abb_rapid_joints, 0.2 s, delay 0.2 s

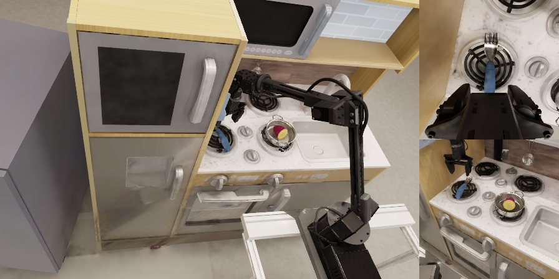R joints 28 37 -11 1 64 11, 358 191 100, -1 0 -100, 28 -96 0, 50. Camera -188 505 767, 56 -29 -78, -19 -96 22
MoveAbsJ [27.9,37.1,-11.3,0.8,63.6,11.0], vmax, fine, tool0;
g_MoveTo 50.2;

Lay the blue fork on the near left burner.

MoveAbsJ [28.1,34.0,-11.4,0.7,66.5,11.2], vmax, fine, tool0;
g_MoveTo 50.8;
